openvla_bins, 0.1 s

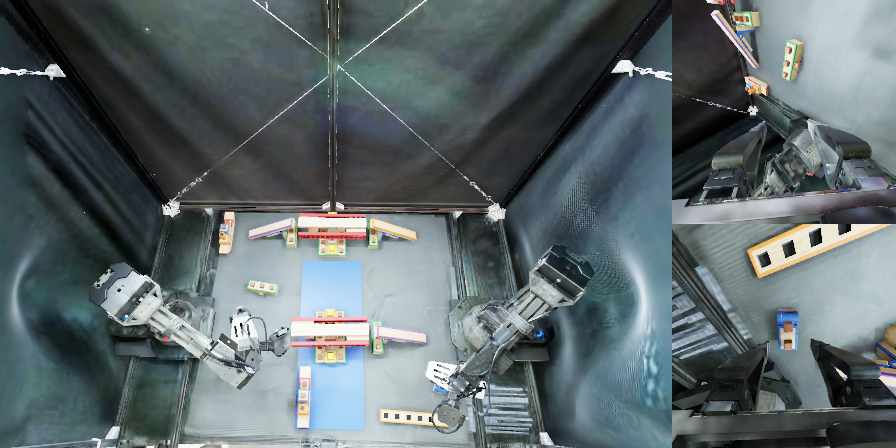R 312 444 1085, -1 45 89, -93 -34 16, 53. L -258 259 1046, -21 -34 92, 4 93 36, 56. Camera 1233, 1 -45 -89

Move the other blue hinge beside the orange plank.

128 128 129 128 128 128 203 128 128 128 128 128 128 218
